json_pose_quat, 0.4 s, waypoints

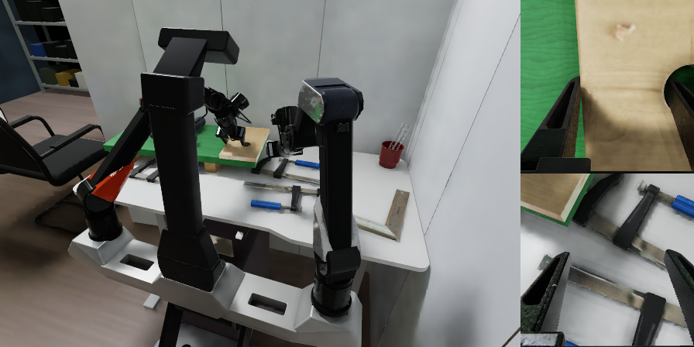R 372 -90 150, 69 41 -59, 51 -86 0, 71. L 491 128 89, 53 6 -84, 10 -100 0, 62. Camera -427 -311 610, 79 28 -55, 34 -94 -1
{"right": {"position": [0.372, -0.090, 0.150], "rotation": [0.118, -0.861, -0.236, -0.435], "gripper": 0.071}, "left": {"position": [0.491, 0.128, 0.089], "rotation": [0.015, -0.959, -0.047, -0.279], "gripper": 0.062}}

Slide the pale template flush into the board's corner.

{"right": {"rotation": [0.119, -0.861, -0.236, -0.435], "gripper": 0.070}, "left": {"position": [0.494, 0.133, 0.088], "rotation": [0.016, -0.959, -0.048, -0.280], "gripper": 0.022}}
